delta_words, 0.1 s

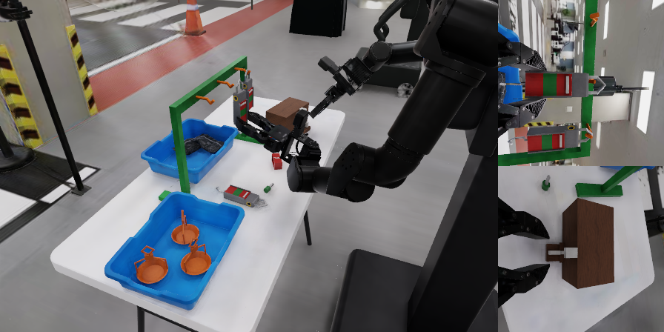R 269 624 1292, -46 82 34, 59 0 80, 43. L -21 506 1009, -80 -27 53, 55 0 84, 44. Camera 721, 0 57 83, 100 0 0

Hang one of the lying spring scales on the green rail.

R close 1 L left 2 up 4 away 1 tipaway 0 close 14
